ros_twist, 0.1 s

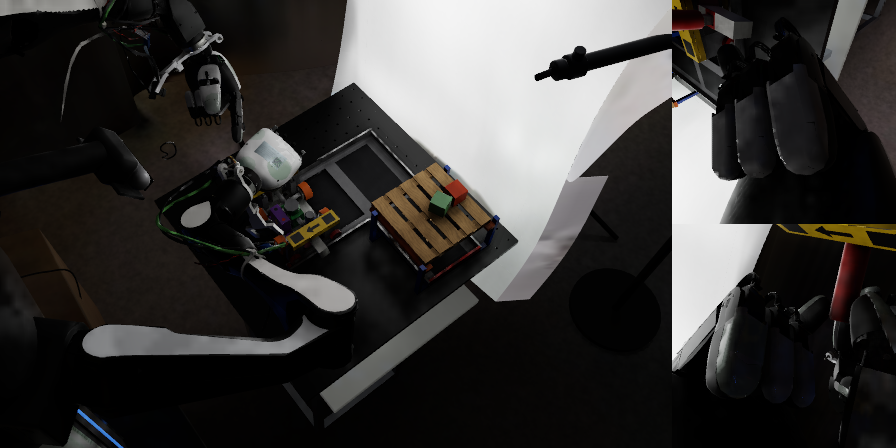R 395 115 119, 19 85 -50, -97 7 -25, 15, tips 37 92 69, 37 51 73, 23 74 6, 39 72 -7, 54 70 -20. L 391 204 144, -2 -100 3, 30 -4 -95, 88, tips 30 -130 77, 33 -17 81, 19 -74 13, 34 -73 0, 48 -73 -14. Camera 27 -540 1142, 33 39 -86, 76 -65 0

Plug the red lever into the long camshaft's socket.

right_twist: {linear: {x: -0.003, y: 0.002, z: -0.004}, angular: {x: 0.00, y: 0.00, z: 0.00}}
right_gripper: {position: 0.000}
right_thumb: {thumb_x: 0.000, thumb_y: 0.000, thumb_z: 0.000}
right_index: {index_x: 0.000, index_y: 0.000, index_z: 0.000}
right_middle: {middle_x: 0.000, middle_y: 0.000, middle_z: 0.000}
right_ring: {ring_x: 0.000, ring_y: 0.000, ring_z: 0.000}
right_little: {little_x: 0.000, little_y: 0.000, little_z: 0.000}
left_twist: {linear: {x: 0.000, y: 0.000, z: 0.000}, angular: {x: 0.00, y: 0.00, z: 0.00}}
left_gripper: {position: 0.092}
left_thumb: {thumb_x: 0.000, thumb_y: 0.000, thumb_z: 0.000}
left_index: {index_x: 0.000, index_y: 0.000, index_z: 0.000}
left_middle: {middle_x: 0.000, middle_y: 0.000, middle_z: 0.000}
left_ring: {ring_x: 0.000, ring_y: 0.000, ring_z: 0.000}
left_little: {little_x: 0.000, little_y: 0.000, little_z: 0.000}
